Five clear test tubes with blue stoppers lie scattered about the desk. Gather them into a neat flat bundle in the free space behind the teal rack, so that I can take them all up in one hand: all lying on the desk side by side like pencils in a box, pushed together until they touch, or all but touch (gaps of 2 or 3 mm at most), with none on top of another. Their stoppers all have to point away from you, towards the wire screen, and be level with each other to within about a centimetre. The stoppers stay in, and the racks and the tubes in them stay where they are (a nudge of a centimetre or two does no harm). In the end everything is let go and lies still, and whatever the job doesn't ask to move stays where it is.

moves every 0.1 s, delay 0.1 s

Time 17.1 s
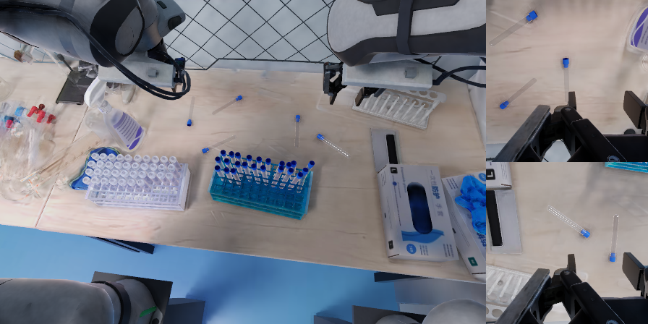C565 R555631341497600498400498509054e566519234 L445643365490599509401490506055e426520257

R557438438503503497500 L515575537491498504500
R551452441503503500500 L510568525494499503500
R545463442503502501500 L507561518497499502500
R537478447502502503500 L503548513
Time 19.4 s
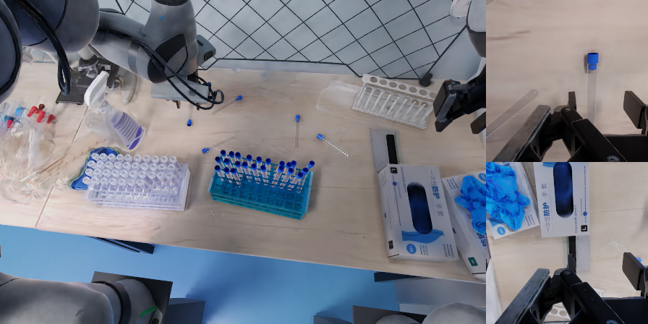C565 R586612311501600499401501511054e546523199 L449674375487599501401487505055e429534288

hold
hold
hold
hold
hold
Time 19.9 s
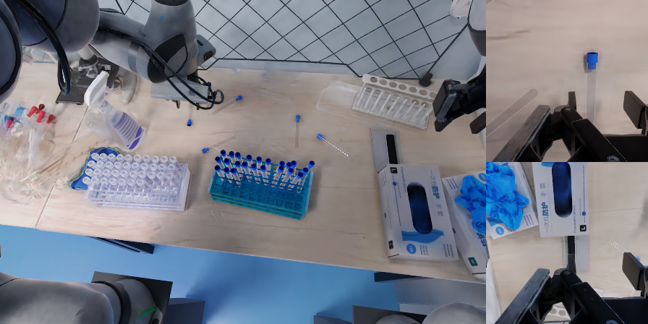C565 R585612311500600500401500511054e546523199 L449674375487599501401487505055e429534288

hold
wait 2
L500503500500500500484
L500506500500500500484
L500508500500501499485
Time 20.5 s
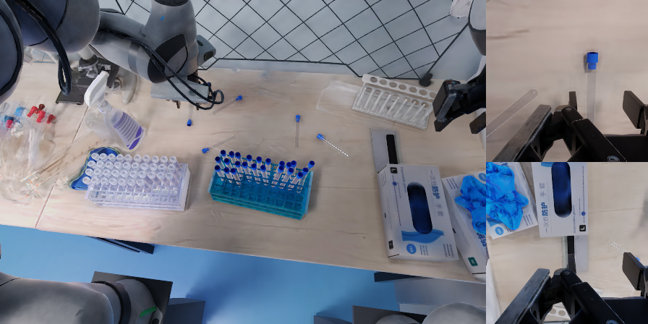C565 R585612311500600500401500511054e546523199 L449675375486599501401486505039e429535288

L501510500
L501510500
L500509500
L500509500
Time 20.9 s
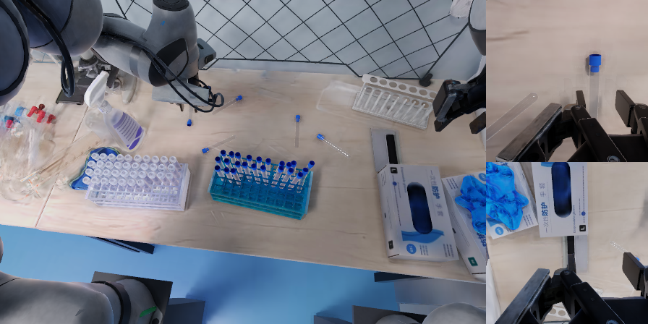C565 R585612311500600500401500511054e546523199 L449678374487599501401487505039e429536290

L500509501
L500508501
L501508501
L501508501
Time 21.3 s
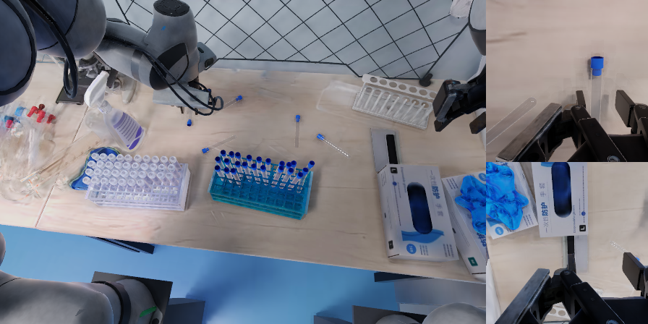C565 R585612311500600500401500511054e546523199 L448680374487599500401487506039e429537291

L501508501
L501508501
L501508501
L501507501
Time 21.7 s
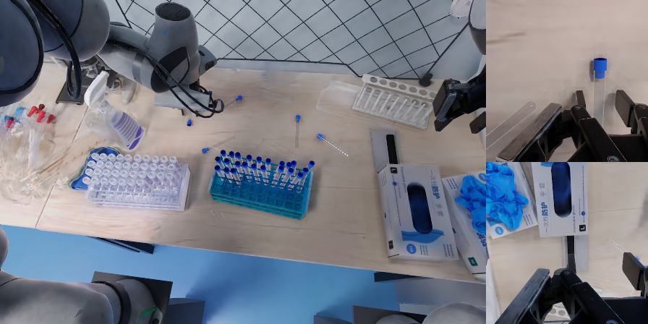C565 R585612311500600500401500511054e546523199 L449683374487599500401487506039e429538292

L501508501
L500500500
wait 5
L500500499500500500462
L501500499500500500462
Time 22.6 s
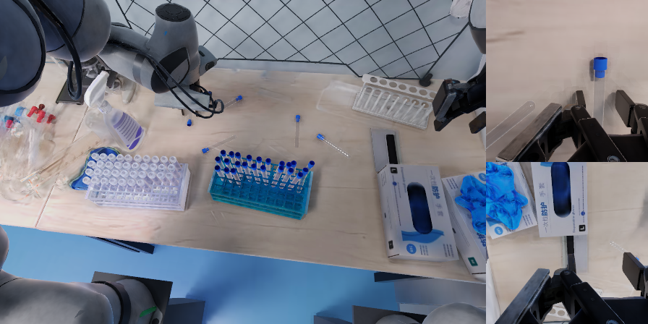C565 R585612311500600500401500511054e547523200 L448682375487599501401487506037e429538292

L500500499500500500464
L499500498499500500481
L499500498499500500490
L500500498499500500490
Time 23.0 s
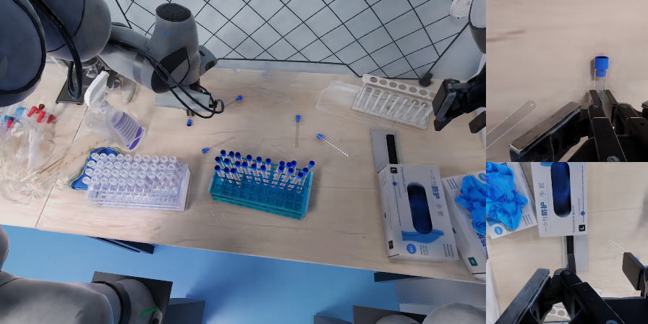C565 R585612311500600500401500511054e547523200 L449682375487599501401487506011e429538292

L500500498499500500490
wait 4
L500487498
L500475498
L501468498
L502461497500502500490
L512465493500514499490
L521472490499525498490
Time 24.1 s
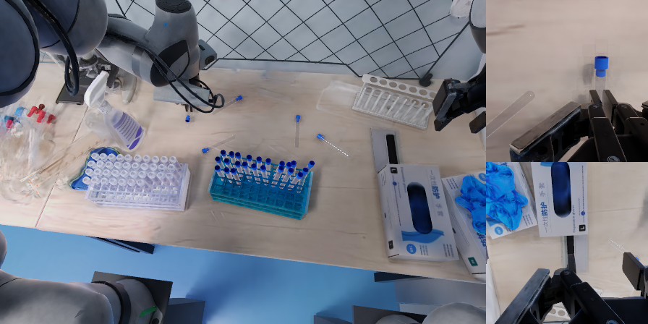C565 R585612311500600500401500511054e547523200 L449676377486599502401486509011e430537290

L536481484498543497490
L545487480497556497490
L550490478498565496490
L550491480499569497490
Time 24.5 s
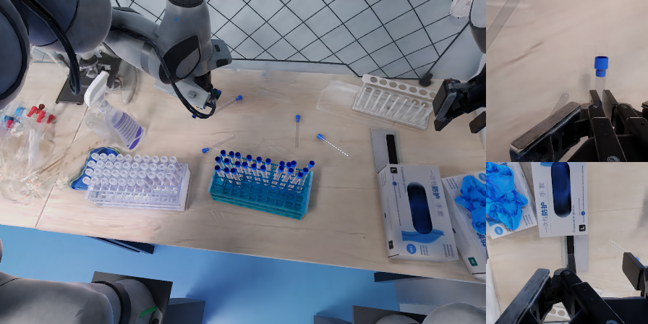C565 R585612311500600500401500511054e547523200 L463674374491599504417490555010e430535288

L548490481499570497490
L547491483499571498490
L548492485499571499490
L550494486499572499490
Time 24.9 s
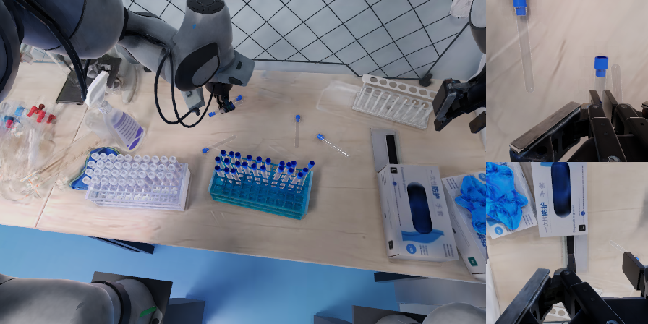C565 R585612311500600500401500511054e547523200 L479672369498600506474493596010e430535288

L551498487498572500490
L553500489497572500490
L554500492497571500490
L556500495497571500490
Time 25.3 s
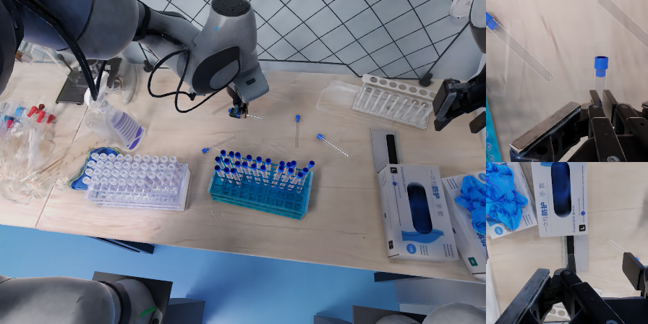C565 R585612311500600500401500511054e547523200 L495671363501600504546496589010e430537290

L556500495498571501490
L557500495498571501490
L554500496498567501490
L552500496498562501490
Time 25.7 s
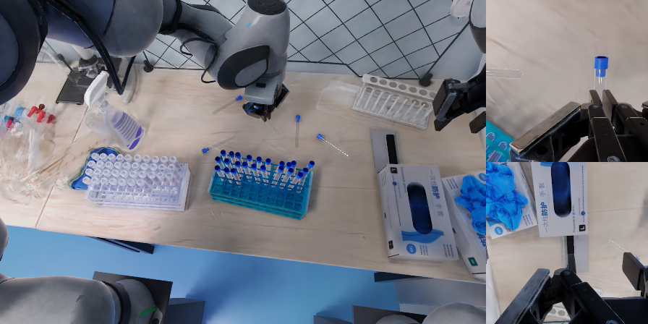C565 R585612311500600500401500511054e547523200 L510672360501600501593499536010e432543296

L542508498499549501490
L533515499499537500490
L521518501500523500490
L512518502499514500490
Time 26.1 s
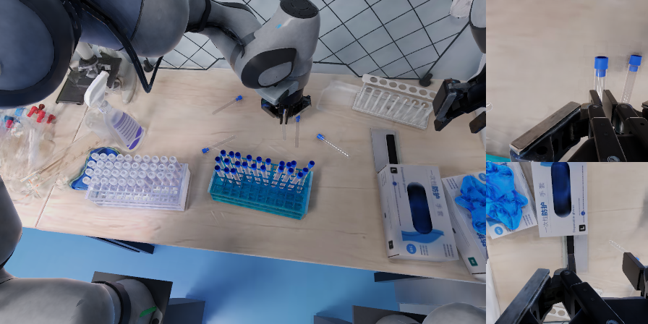C565 R585612311500600500401500511054e547523200 L521675359500600500600500495010e435549301

L506514504500508500490
L504510505500505500490
L504507505501504499490
L505506505501503499490
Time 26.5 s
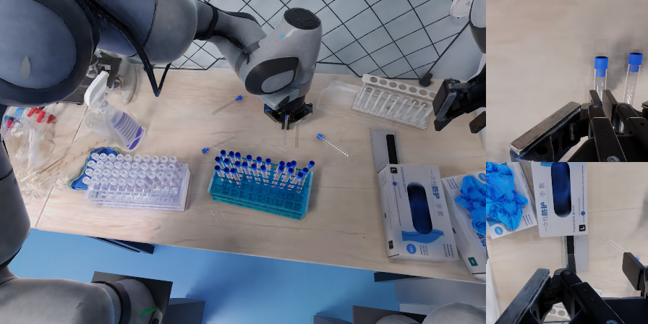C565 R585612311500600500401500511054e547523200 L521680358499600499600501491010e437553303

L505504504501503499490
L506504504502503499490
L506502504502503499490
L507500504502503498490
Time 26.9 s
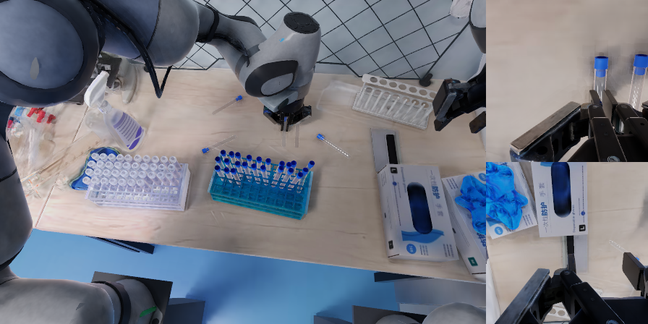C565 R585612311500600500401500511054e547523200 L520682358499600499600501491010e437554304

L506499504501503498490
L506499504501502498490
L505499504
L505499504
L505499504
L505499504
L505499504
L505499503
L504499502
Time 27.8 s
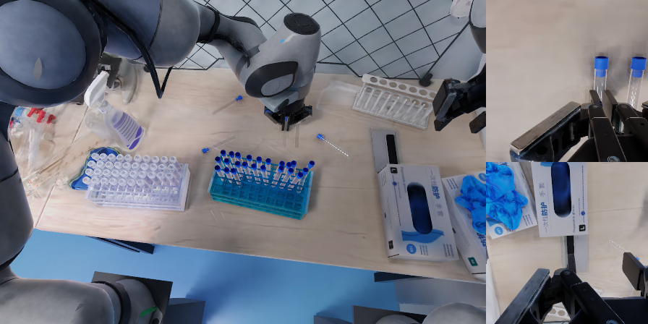C565 R585612311500600500401500511054e547523200 L521682359500600500599500490010e437554304

L503499501
L502499500
L502499499
L502499499
L502499499
L502499499
L502499499
L502499499
L501499499
L501499499
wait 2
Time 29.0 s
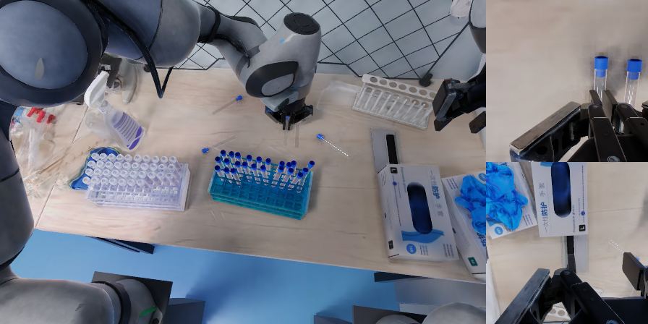C565 R585612311500600500401500511054e547523200 L522682359500600500599500489010e437555305

hold
L500501497
L500503495
L499503496
L499503496
L499503496500500500514
L499503496500500500510
L499503496500500500510
L498502496
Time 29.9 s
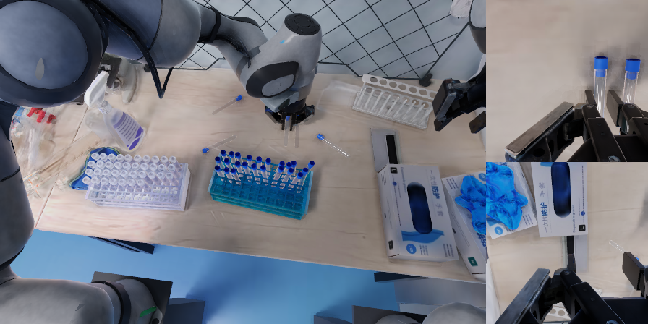C565 R585612311500600500401500511054e547523200 L522683359501600500599499488021e437555305

L498501496
L498501496
L498501496
L498501496
L498501496
L498501496
L498489497
L497478497
L497469497
L494462499500498501500
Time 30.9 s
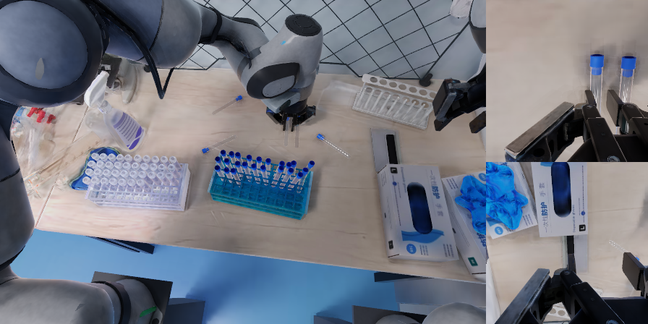C565 R585612311500600500401500511054e547523200 L524681359502600500599498487020e437554304

L484464502500489502511
L476469504499480503511
L464477509498462502522
L456483513498449502512
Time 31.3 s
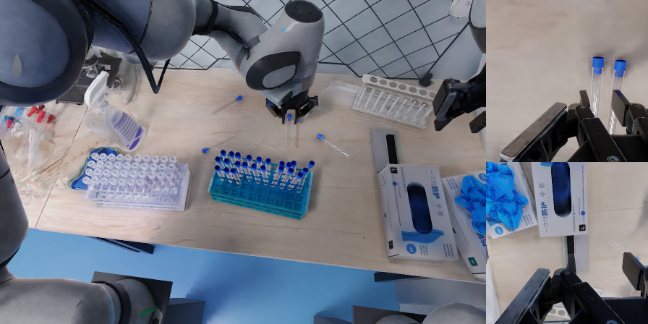C565 R585612311500600500401500511054e547523200 L522675361502600501600498503032e435551302

L449487517498439502523
L448488520499434501512
L449488520499432501511
L451487520500431501500
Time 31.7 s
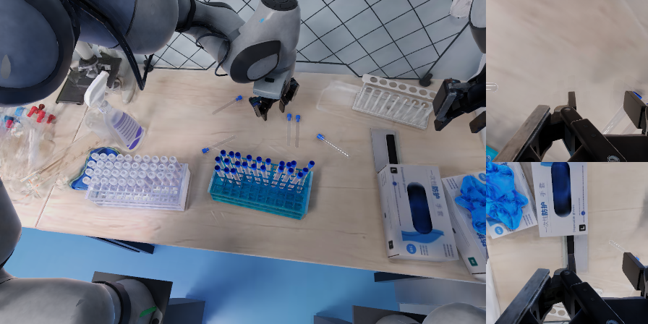C565 R585612311500600500401500511054e547523200 L508675368500600500579500561055e433547300

L452486520500431501500
L454485520500431501500
L456485520500432500500
L456485520501432500500
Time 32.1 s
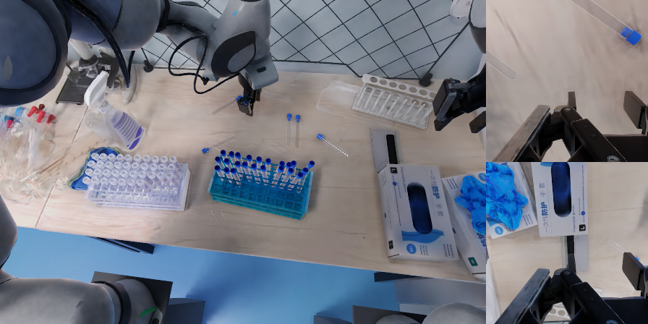C565 R585612311500600500401500511054e547523200 L494676375500600499522501598055e432545298

L460485518501436500500
L462485516500440500500
L471485512500452500500
L479486509500462499500
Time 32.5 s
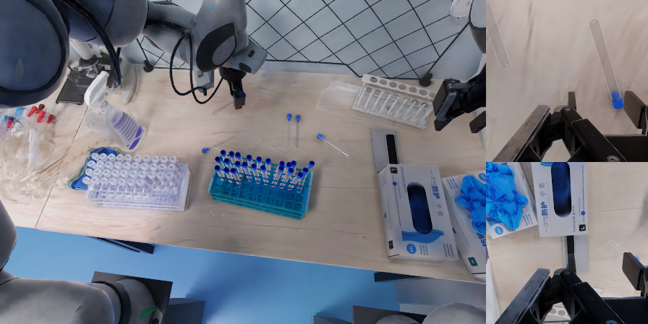C565 R585612311500600500401500511054e547523200 L482676381499600499462500593055e432544297

L489490506501475499500
L495494503501485499500
L499494501500491499500
L501493499500494499500
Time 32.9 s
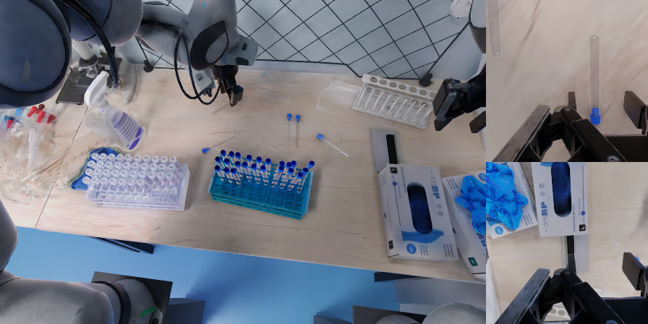C565 R585612311500600500401500511054e547523200 L479676383499600500447499585055e432544297

L501492500500495498500
L501491500500496498500
L501491501500496498500
L500491500500496499500
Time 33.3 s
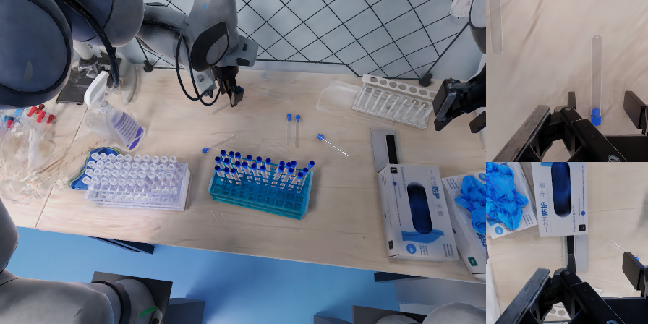C565 R585612311500600500401500511054e547523200 L479677382499600500446499584055e433544297

L500491500500496499500
L500491500500496499500
L500491501500496499500
L500491501500497499500
L500491501
L500490501
L500490501
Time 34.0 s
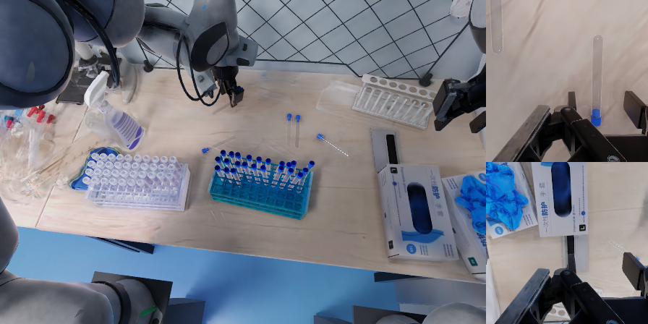C565 R585612311500600500401500511054e547523200 L479677382499600500445499583055e433544297

L500490501
L500490501
L500490501
L500491501
L499493500
L499496499
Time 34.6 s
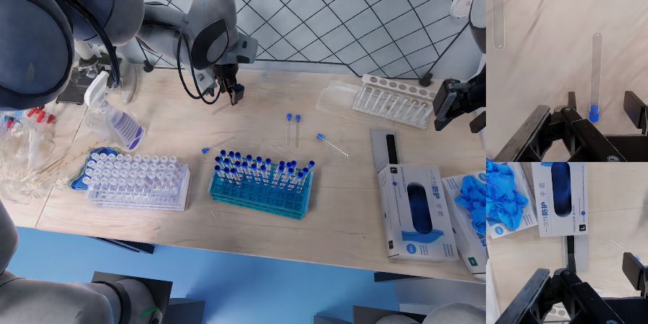C565 R585612311500600500401500511054e547523200 L480675383500600501443499582055e433543296

L499499498
L498500497
L498500497
L498500497
L499500497
L499500497
L499503497499500500483
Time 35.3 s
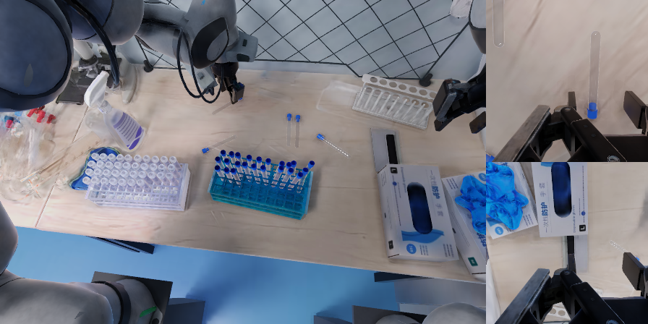C565 R585612311500600500401500511054e547523200 L480674383500600501443499582055e434543296

L499506498499501500483
L499508498499501500485
L499510499
L500513501
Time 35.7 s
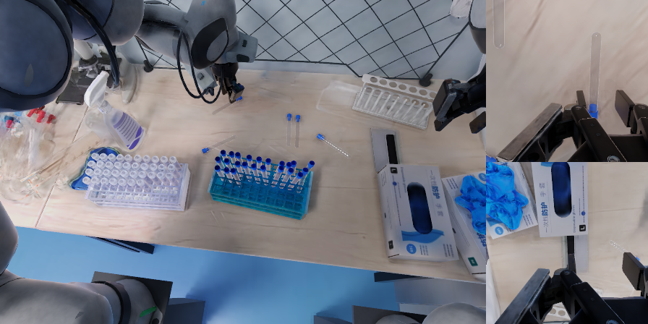C565 R585612311500600500401500511054e547523200 L479675383499600500443499582038e434543296

L500514502
L501516502
L502518503
L503519503
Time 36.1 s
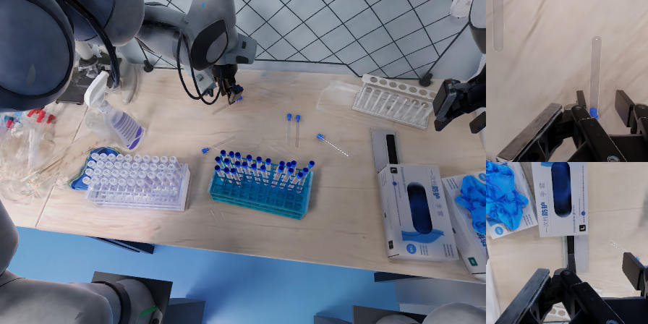C565 R585612311500600500401500511054e547523200 L479676382499600500443499582038e434543296

L503520503
L503520504
L503519504
L502519504
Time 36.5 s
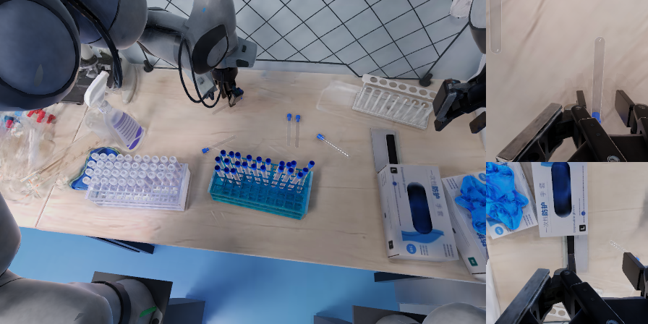C565 R585612311500600500401500511054e547523200 L479679382499600500443500582038e434544297

L502519505
L502519505
L503519505
L503518505
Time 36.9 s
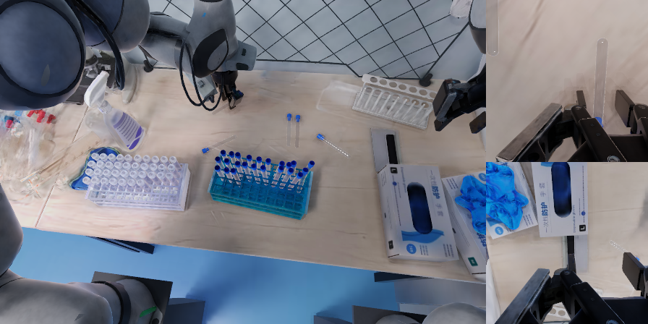C565 R585612311500600500401500511054e547523200 L479681382500600500443500582038e434545298

L503518506
L502518506
L502519506
L502519507
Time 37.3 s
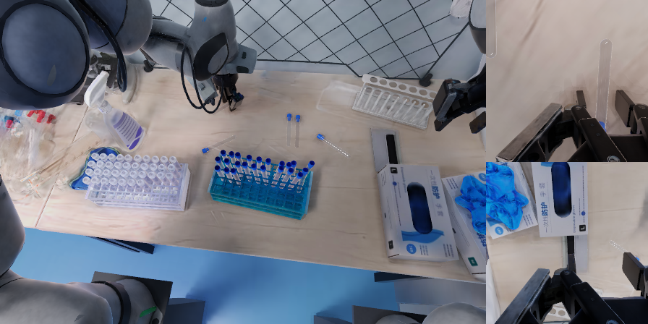C565 R585612311500600500401500511054e547523200 L479683382500600499443500582038e435546299

L502518507
L503518507
L500500500500500500500
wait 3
L500499500
L500498500
L500498500500500500462
L500498500500500500462
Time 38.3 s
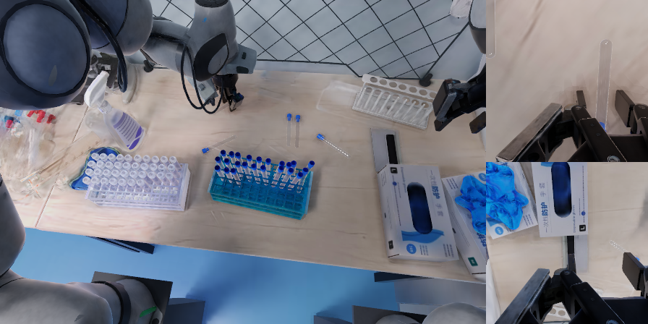C565 R585612311500600500401500511054e547523200 L479683382500600500443500582037e435546299

L500498500500500500464
L500500499500500500481
L500500498499500500490
L500500498499500500490
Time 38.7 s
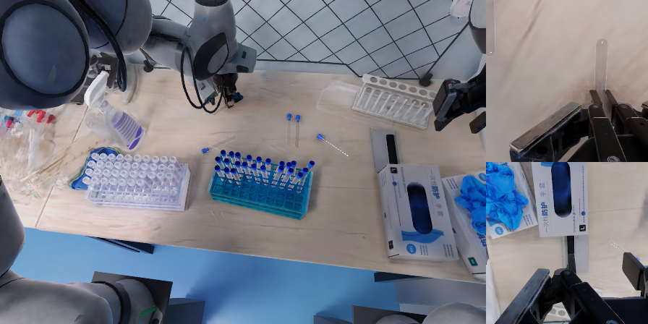C565 R585612311500600500401500511054e547523200 L479683382500600500443500582010e435546298

L500500499499500500490
L499500499
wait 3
L499489499
L499478499
L500470500
L500465500
L509471493500494500490
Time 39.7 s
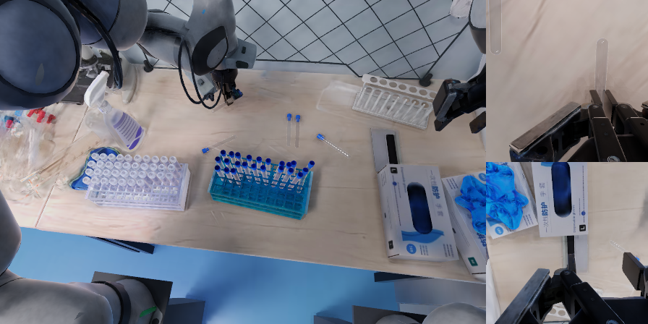C565 R585612311500600500401500511054e547523200 L479676382499600500443500582010e434544297

L517479487500488500490
L536490473500475499490
L552497462500466499490
L564500454500458500490
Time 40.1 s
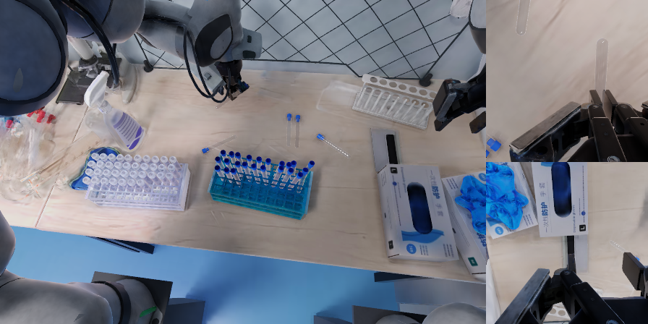C565 R585612311500600500401500511054e547523200 L486671377500600499427501569010e437540292

L568500453501455500490
L561499459501457500490
L553499465502461500490
L535508477502470500490
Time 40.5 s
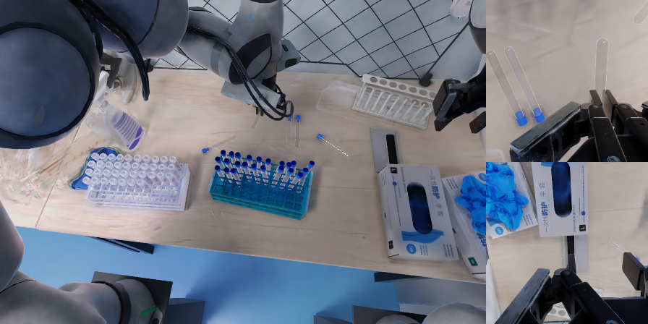C565 R585612311500600500401500511054e547523200 L508672363499600498405500531010e446539288

L523517486502478500490
L510520494501486499490
L504521500501492499490
L502521504500496499490
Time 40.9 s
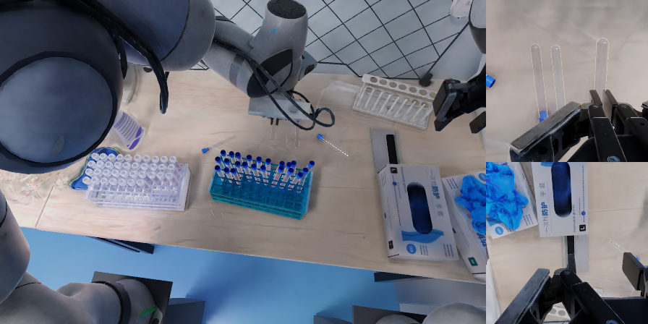C565 R585612311500600500401500511054e547523200 L513674358499600499401499514010e450539286

L503522505
L505521505
L506521505
L506519505
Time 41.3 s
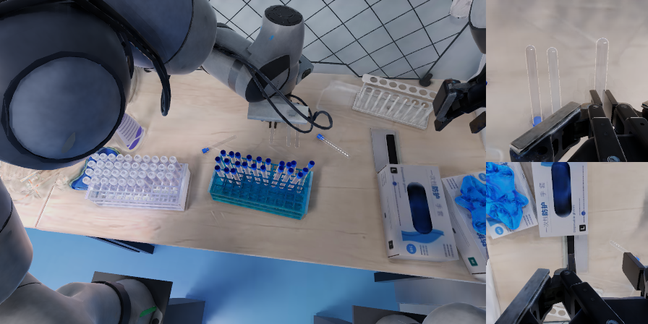C565 R585612311500600500401500511054e547523200 L512677358499600499401499512010e451541287

L506517506
L507514506
L507512506
L507511506
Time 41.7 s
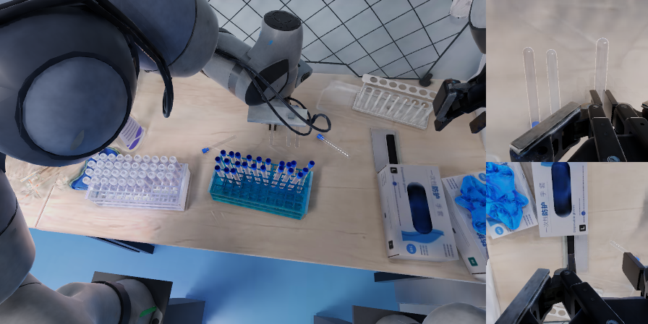C565 R585612311500600500401500511054e547523200 L512679357499600498401499512010e451542288

L507510507
L507510507
L506510507
L507510507
L507510507
L507510507
L507510507
L507510507
L507509506
L506507505
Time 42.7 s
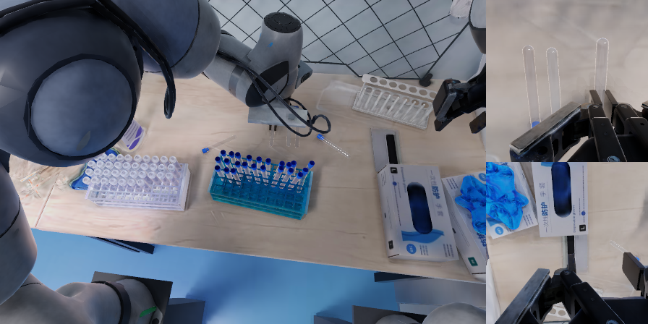C565 R585612311500600500401500511054e547523200 L512681358499600499401499512010e452543288

L504504503
L501500502
L499498501
L498497500
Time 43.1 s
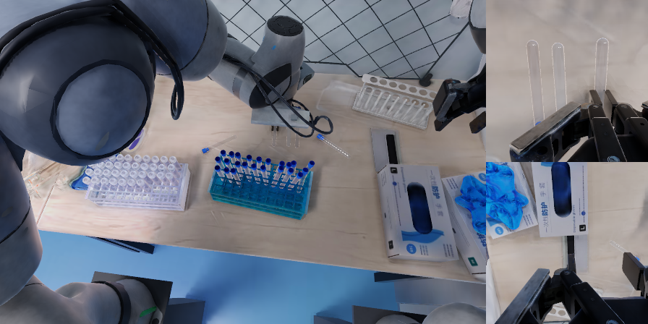C565 R585612311500600500401500511054e547523200 L514683359499600499401499512010e454544289

L498497499
L498497499
L498497498
L498497498
L498497499
L498497499
L498497499
L498497499
L498497499
L498497498
L498499499
L499501500
L499501500500500500514
L499501500500500500510
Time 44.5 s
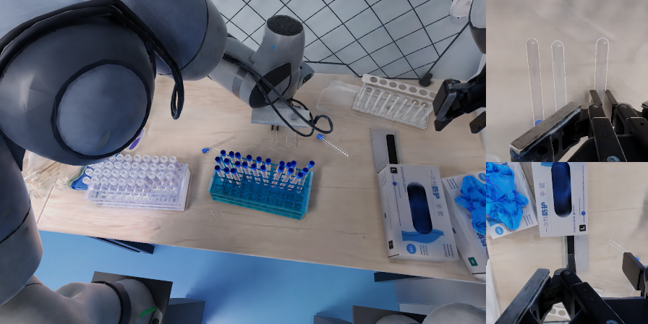C565 R585612311500600500401500511054e547523200 L514682359499600499401499511010e454544289

L499501500500500500510
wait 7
L499489500
L499477500
L499469499
